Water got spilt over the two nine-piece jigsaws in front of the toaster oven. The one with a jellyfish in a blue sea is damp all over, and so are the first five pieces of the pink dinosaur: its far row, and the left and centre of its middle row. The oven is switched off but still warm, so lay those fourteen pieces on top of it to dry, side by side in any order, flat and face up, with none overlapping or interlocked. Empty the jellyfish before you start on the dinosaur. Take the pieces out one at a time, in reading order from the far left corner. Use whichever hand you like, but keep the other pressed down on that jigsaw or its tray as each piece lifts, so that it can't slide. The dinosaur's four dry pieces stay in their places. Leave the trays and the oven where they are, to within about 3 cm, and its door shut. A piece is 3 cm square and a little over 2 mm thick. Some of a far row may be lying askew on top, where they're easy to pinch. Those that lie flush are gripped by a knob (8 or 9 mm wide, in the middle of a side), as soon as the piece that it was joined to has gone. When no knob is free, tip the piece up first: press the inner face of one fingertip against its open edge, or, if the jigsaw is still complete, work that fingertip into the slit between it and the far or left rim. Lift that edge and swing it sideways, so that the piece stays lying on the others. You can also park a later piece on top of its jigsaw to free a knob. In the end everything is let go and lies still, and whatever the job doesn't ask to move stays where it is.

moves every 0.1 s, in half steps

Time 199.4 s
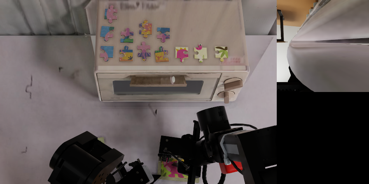C566 R528771326451587507483499401020 L518771317583538542454500589000

L494512498496498504500
L494512498496498504500
L494512498496498504500
L494512498496498504500
L494512498496498504500
L494512498496498504500
L494512498496498504500
L494512498496498504500
R500500500 L494512498496498504500
R500498500 L494512498496498504500
L494512498496498504500
L494512498496498504500
L494512498496498504500
L494512498496498504500
R500498500500500500480 L494512498496498504500
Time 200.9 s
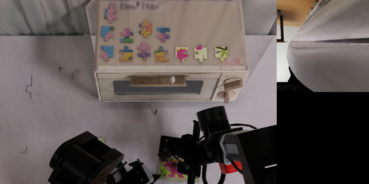C566 R527772326451587507483499401014 L518771317583538542454500589000

R500498500500500500480 L494512496496498506500
R500496500500500500492 L494512498496498504500
R500496500500500500495 L494512498496498504500
R500490498500500500495 L494512498
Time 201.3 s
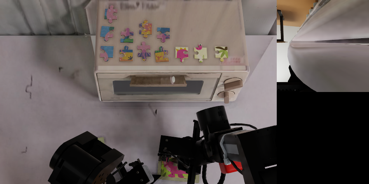C566 R528771326452587508483499401006 L518771317582538542454500589000

R498486500500500502495 L496512496496498504500
R498484500 L496512496496498504500
R498484502 L494512498496498504500
R498486504 L494512498496498504500
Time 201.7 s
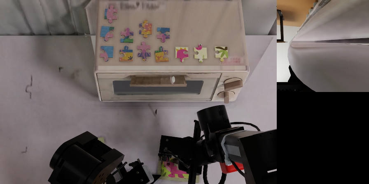C566 R528769325452588506483498401006 L518771317582538542454500589000

R498490506 L494512498496498504500
R496494506 L494512498496498504500
R496494506 L494512498496498504500
R496494508 L494512498496498504500
R496494508 L494512498496498504500
R496494506 L494512496496498504500
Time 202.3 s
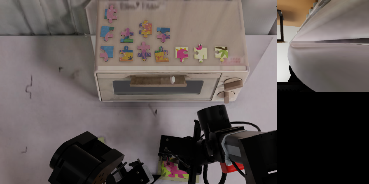C566 R528769325452587507483498401006 L518771317582538542454500589000

R498496506 L494512496496498504500
R500498504 L494512498496498504500
L494512498496498504500
L494512498496498504500
L494512498496498504500
R500476500 L494512498496498504500
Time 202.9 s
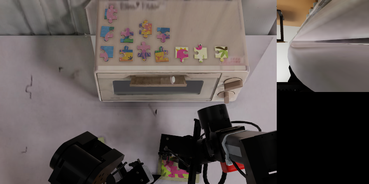C566 R528768326451587507483499401006 L518771317582538542454500589000

R500452500 L494512498496498504500
R501424514500516500495 L494512498496498504500
R503414524498532500495 L494512498496498504500
R506408534496544498495 L494512498496498504500
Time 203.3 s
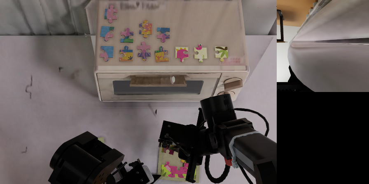C566 R527753330451586515472500404006 L518771317582538542454500589000

R508410534494548498495 L494512496496498504500
R509410532494548498495 L496512496496498504500
R509412532494548496495 L494512498496498504500
R508410536496548496495 L494512498496498504500
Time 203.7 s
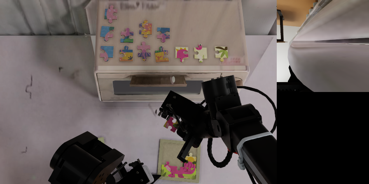C566 R528735337457586527446499416006 L518771317582538542454500589000

R510410536496548496495 L494512498496498504500
R510416538496548498495 L494512498496498504500
R510420540498548498495 L494512498496498504500
R512436551498548498495 L494512498496498504500
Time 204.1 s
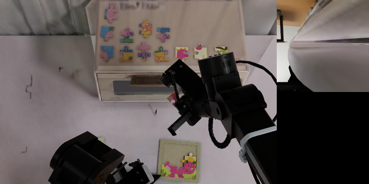C566 R528718346466586537425499434006 L518771317582538542454500589000

R511446559498548496495 L494512498496498504500
R511466567496548496495 L494512498496498504500
R511478571498548496495 L494512498496498504500
R510492548498532496495 L494512498496498504500
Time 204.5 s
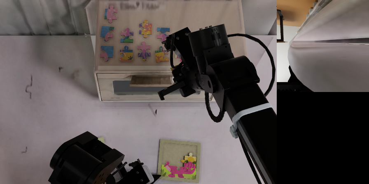C566 R529711358477587543410499456006 L518771317582538542454500589000

R510500550500530498495 L494512496496498504500
R507502564500534498495 L494512498496498504500
R508504556500530496495 L494512498496498504500
R509508556500528496495 L494512498496498504500
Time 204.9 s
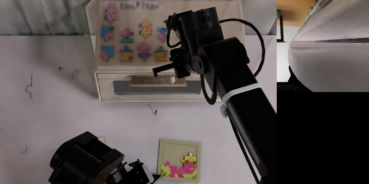C566 R529712368484588546404498472006 L518771317582537542454500589000

R509510566500532496495 L494512498496498504500
R510512554502526496495 L494512498496498504500
R512514553500528496495 L494512498496498504500
R509512566500532496495 L494512498496498504500
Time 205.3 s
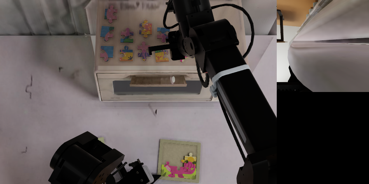C566 R529713380491587548401498487006 L518771317582537542454500589000

R510512554500526494495 L496512496496498504500
R511524531498520494495 L496512496496498504500
R509526526500518496495 L494512498496498504500
R507532522502512496495 L494512498496498504500
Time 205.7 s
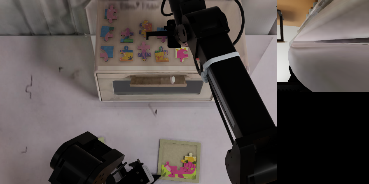C566 R530717386497588547400498498006 L518771317582537543454500589000

R505534512502508494495 L494512498496498504500
R506518508502504494495 L494512498496498504500
R506510506502504496495 L494512498496498504500
R506504504502504496515 L494512498496498504500
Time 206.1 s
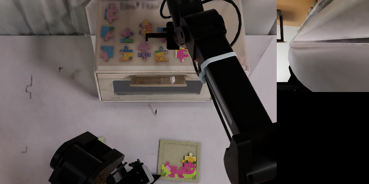C566 R530720387498588547400498499007 L518771317582537543454500589000

R506504504502504496515 L494512498496498504500
R506496504502502496511 L494512498496498504500
R506488504 L494512498496498504500
R506466502 L494512496496498504500
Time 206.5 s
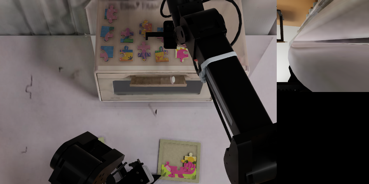C566 R530718387498588548400498499020 L518771317582537543454500589000

R504448502 L494512496496498504500
R506466500 L494512498496498504500
R506492496498502494500 L494512498496498506500
R506510498496502494500 L494512498496498506500
